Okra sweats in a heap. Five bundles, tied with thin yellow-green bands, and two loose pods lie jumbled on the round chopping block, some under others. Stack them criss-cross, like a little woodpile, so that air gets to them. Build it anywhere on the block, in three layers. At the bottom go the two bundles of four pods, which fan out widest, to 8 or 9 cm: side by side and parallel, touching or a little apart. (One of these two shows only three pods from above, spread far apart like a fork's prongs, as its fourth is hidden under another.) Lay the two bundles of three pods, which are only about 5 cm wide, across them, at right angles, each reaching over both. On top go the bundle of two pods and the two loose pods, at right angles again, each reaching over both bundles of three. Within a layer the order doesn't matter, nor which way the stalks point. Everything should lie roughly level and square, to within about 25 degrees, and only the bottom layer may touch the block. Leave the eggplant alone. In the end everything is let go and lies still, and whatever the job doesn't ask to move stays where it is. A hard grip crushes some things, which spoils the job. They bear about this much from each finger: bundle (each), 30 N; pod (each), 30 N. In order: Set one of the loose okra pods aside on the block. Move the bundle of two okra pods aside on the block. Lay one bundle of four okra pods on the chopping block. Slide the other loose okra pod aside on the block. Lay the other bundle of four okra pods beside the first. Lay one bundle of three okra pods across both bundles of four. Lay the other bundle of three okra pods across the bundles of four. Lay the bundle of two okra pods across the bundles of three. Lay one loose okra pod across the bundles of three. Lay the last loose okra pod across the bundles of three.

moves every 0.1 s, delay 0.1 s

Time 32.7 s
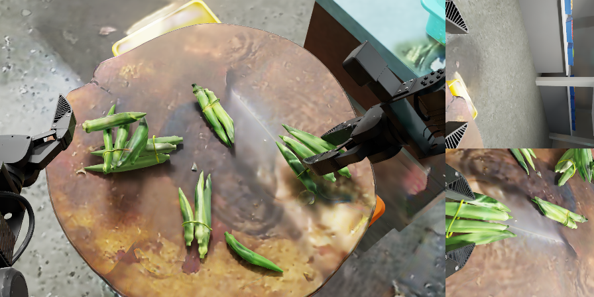C566 R542698334447584511558526577060e621588280 L430668349497529596600500503108e445660206

R502508501
R502509500
R502509500
R501506499
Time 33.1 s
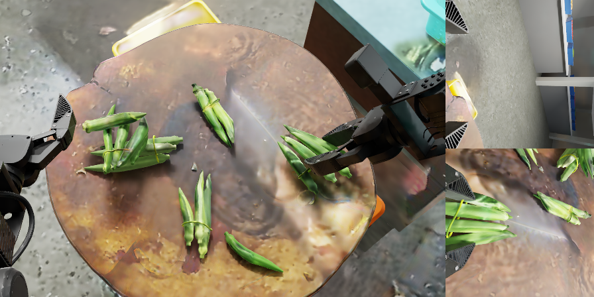C566 R543701335447584511558526577060e621589280 L430668349497529596600500503108e445660206

R501503499
R500502499
R500502499
R501502499
R501502499
hold
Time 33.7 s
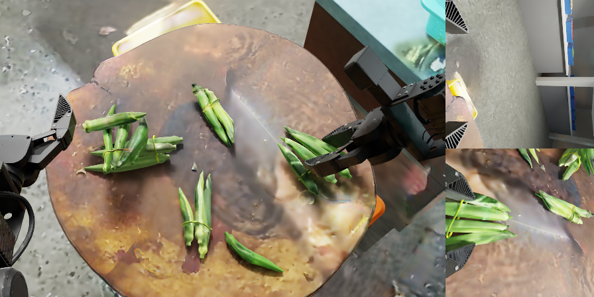C566 R543702334447584511558526577060e620590281 L430668349497529596600500503108e445660206

hold
hold
hold
R500500500500499501516 L501500500499504498460
R500499500500499501516 L502500500498508497460
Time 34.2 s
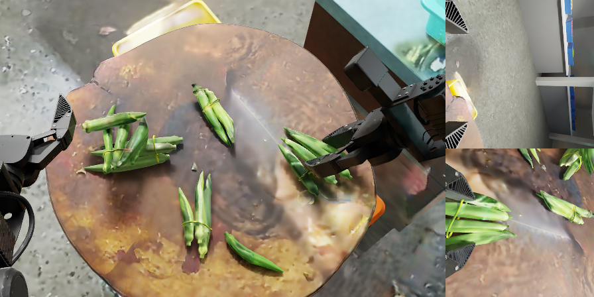C566 R543702334446584510557527578062e621589280 L431668349501529596600498499105e442659207

R504489500499500500512 L499500500495511496460e465491505
R507479499499500500505 L501501500492514494460e458487510
R508468501501500500500 L500500500490510495473
R508463500 L502500501488505496483
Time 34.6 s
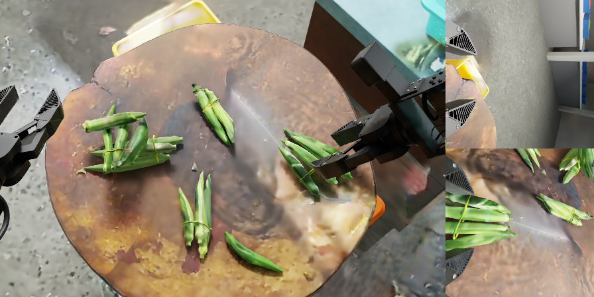C566 R546696333447585509557527578074e623587278 L432670349519540590598490484053e432656211

R507465501 L505498501489503497493
R507466498505496499500 L506496502488500497500
R508465494509492497500 L509499501485498497500
R503475496506494498500 L507494503491498498500
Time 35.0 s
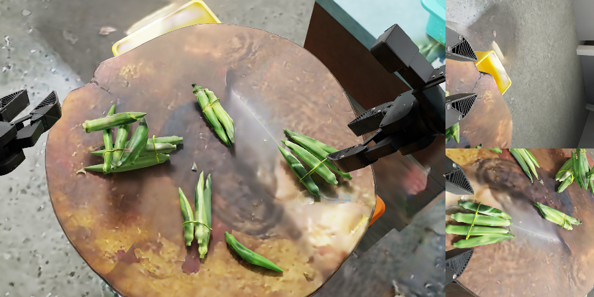C566 R550683331450586512553520582074e629583271 L435672347522557579597482486046e430653222

R501484495507494498500 L506495504491495498500
R503488492510490496500 L507502500486491498500e509490535
R503488489511489496500 L510497503487489497500e496485532
R502488488511489497500 L505498501487486497500
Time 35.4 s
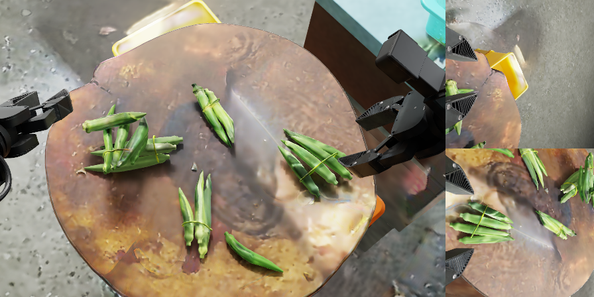C566 R551677329454587517543505590074e633583265 L439672348515568571598479499046e434650234

R501493491506494499500 L504501499485483497500e506487529
R500497497 L506501499484481496500e522490533
L507501498484479495500e532491533
L509501498484478495500e533493529
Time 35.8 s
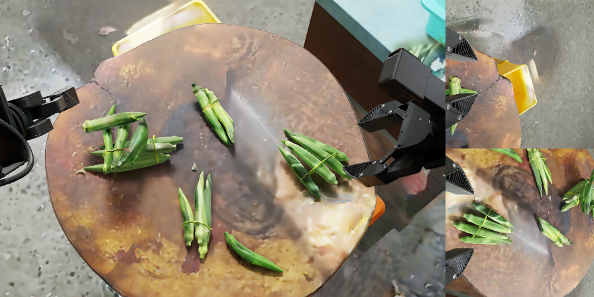C566 R551676326454586519539500592074e635584261 L439672348503579562595479522046e434647242

L511502498485478494500e492491510
L512502499487480494500e448481495
L506507495487482497500
L504509494488482498500e441461502
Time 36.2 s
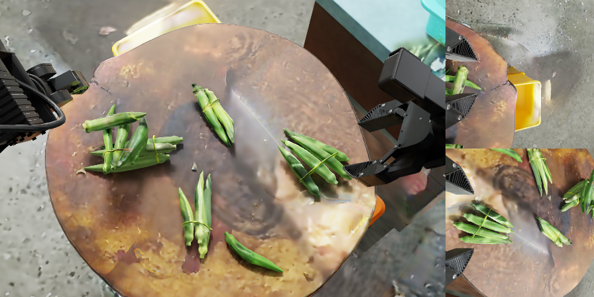C566 R551675327454586519539500592074e635584261 L443672348496588547582476552046e428640246

L503507495489483498500e456459510
L502504497491484498500
L502502499493484498500
L503502500493483496500e490469517
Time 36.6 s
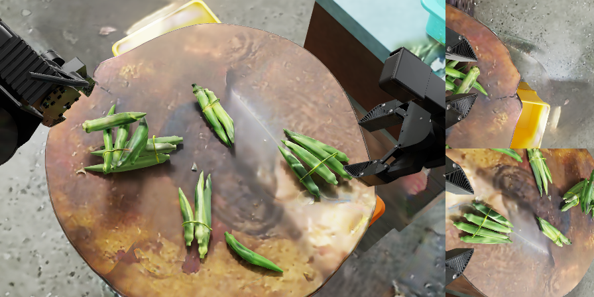C566 R551675327454586519539500592074e635584261 L445674346491594532564481574046e415627250

L503501500493483496500e494472517
L501499501494483496500
L503502500495483495500
L504504500495483494500
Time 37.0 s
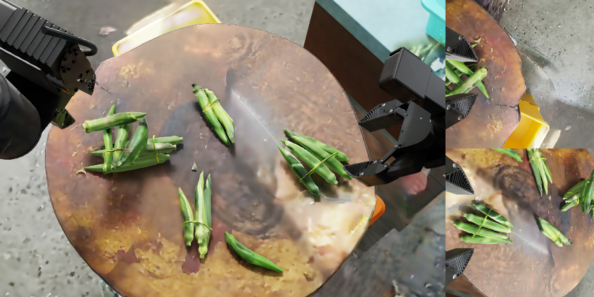C566 R551675327454586519539500592074e635584261 L447675346492598519538485591046e415619256

L505509499495483494500
L504512500496482494500
L504515499497487495500
L503515499498492497500e501495504
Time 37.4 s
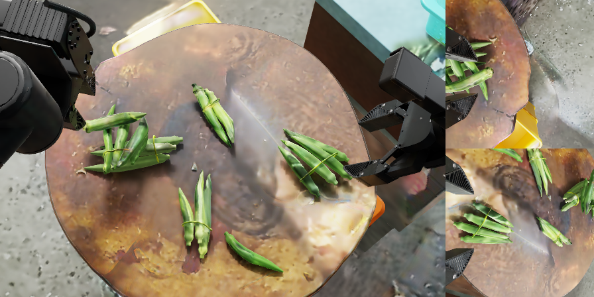C566 R551675327454586519539500592074e635584261 L448679346496599513518488598046e417618259

L502513499499494498500e498491504
L497508500499496500500
L498507500499496499500
L500507500500496499500
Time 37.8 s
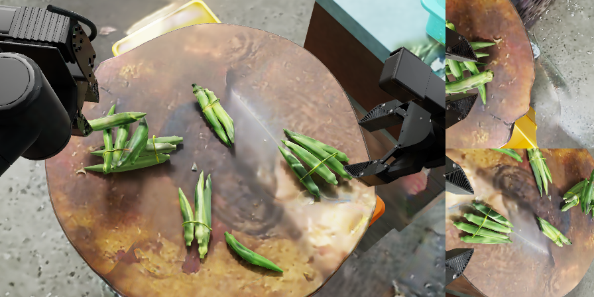C566 R551675327454586519539500592074e635584261 L448684345498599512511489599046e418616260

L502508500499496499500e499492504
L502508500499497499500e499489505
L498503501500498500500
L499502500
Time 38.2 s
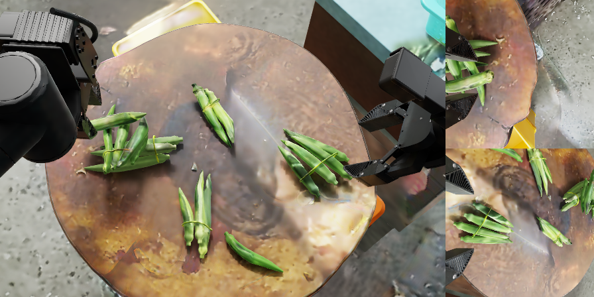C566 R551675327454586519539500592074e635584261 L450686345499599511506489599046e418615261

L498501500
hold
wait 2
L499504500
L499507500
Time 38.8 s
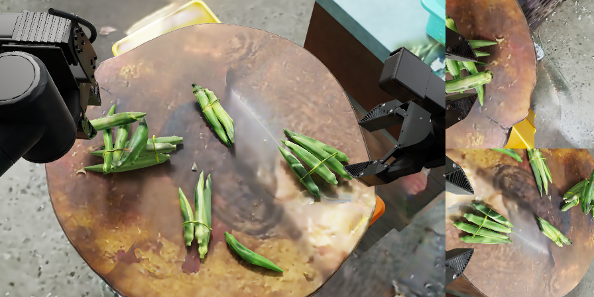C566 R551675327454586519539500592074e635584261 L449687346499599511506489599046e418615261

L500508500
L502507500
L502508500499500501500e503496504
L501508500e503496505
